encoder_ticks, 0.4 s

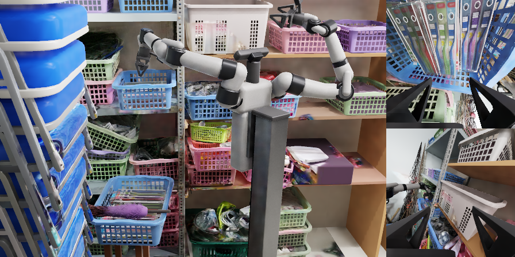R joints -152 128 -54 -132 119 53 -16, 103 -193 915, 88 43 20, 36 -88 31, 89. L joints -101 45 -70 -61 2 -24 -85, 581 266 614, 26 8 -96, -82 54 -18, 79. Torso joints 706. Base. Camera -1290 1221 1061, 78 -53 -34, -56 -83 0
321,3503,1430,551,3405,2648,1868,89,899,2561,1250,1356,2067,1778,1086,79,706,0,0,2048

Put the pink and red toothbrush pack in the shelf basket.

321,3503,1430,551,3405,2648,1868,89,851,2670,1184,1250,2103,1781,1094,79,706,0,0,2048
